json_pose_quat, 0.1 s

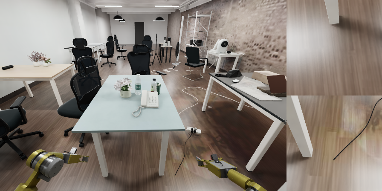R 552 -380 -77, 80 9 -59, 10 -100 -2, 83. L 564 391 -84, 58 -3 -81, -9 -100 -3, 83. Base. Head 0 28. Camera 54 2 628, 88 -1 -47, -1 -100 0
{"right": {"position": [0.552, -0.380, -0.077], "rotation": [0.031, -0.890, -0.038, -0.453], "gripper": 0.083}, "left": {"position": [0.564, 0.391, -0.084], "rotation": [0.001, 0.950, -0.049, 0.307], "gripper": 0.083}, "base": [0.000, 0.000, 0.000], "head": [0.000, 0.492]}

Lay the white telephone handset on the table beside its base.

{"right": {"position": [0.553, -0.377, -0.067], "rotation": [0.033, -0.887, -0.042, -0.459]}, "left": {"position": [0.563, 0.385, -0.075], "rotation": [0.002, 0.952, -0.057, 0.299]}}
